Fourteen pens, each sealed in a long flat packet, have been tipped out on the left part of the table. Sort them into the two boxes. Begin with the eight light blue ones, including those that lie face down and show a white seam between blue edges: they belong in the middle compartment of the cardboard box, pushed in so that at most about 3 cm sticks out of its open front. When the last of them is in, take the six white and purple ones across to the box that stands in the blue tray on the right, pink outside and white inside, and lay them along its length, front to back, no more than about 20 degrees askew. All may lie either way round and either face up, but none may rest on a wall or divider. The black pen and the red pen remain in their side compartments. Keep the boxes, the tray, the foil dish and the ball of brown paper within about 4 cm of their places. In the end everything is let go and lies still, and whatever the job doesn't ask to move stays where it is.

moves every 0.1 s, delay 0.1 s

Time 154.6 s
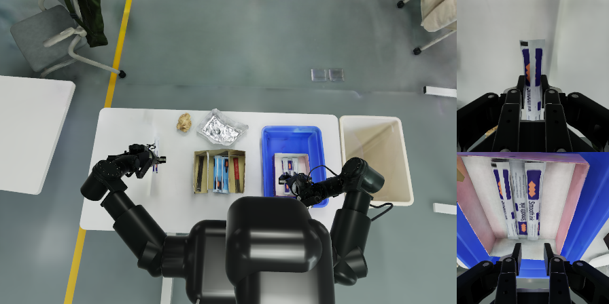C572 R563808326497587550400499495032e594701300 L419809335499599517600500504020e410695291

hold
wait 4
R488493499498493499512 L513497497500505501490
R476487497497486497512 L527493494500510501490
R467481498496476496508 L549489492501521500490
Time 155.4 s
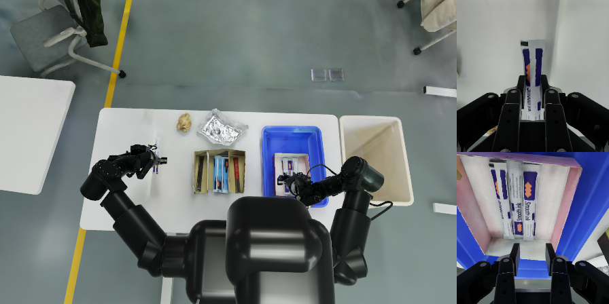C572 R559805325494588547401501486042e591697301 L423808333499599516600501497020e411694292

R463480497495469495500e469465509 L562486490502530501490
R464479499497467496500e468464506 L567487490502535501490
R465479500498466497500 L563488491503536502490
R470481499499466498500 L559491490503537503490
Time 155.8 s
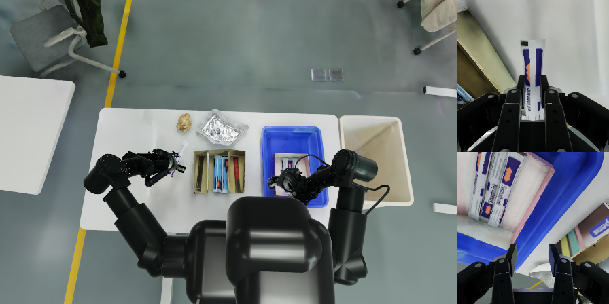C572 R544798322479592534418503442044e581685304 L446803328504598518588505453020e416690296

R472482500501467499500 L559492489503537502490
R473483500502467500500 L559494489503536502490
R472483500503467501500 L561495487504536503490
R471485500505468502500 L566495486504536503490
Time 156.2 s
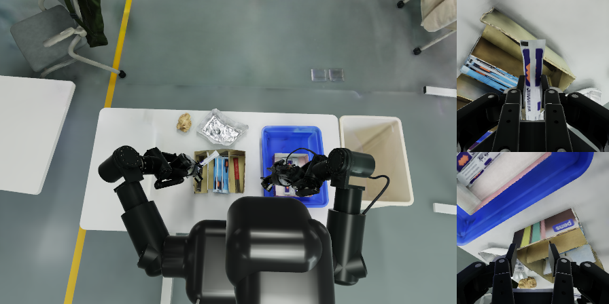C572 R532791320464591521456503410044e575678303 L468800324510597520553512416020e428688303

R469487500506468503500 L570495485504535502490e543504516
R464493500507468504500e492504502 L559496488503526501490e536506512
R459497502508468505500e492513504 L544498488502516501490
R463505502506476505500 L523499494501507501490
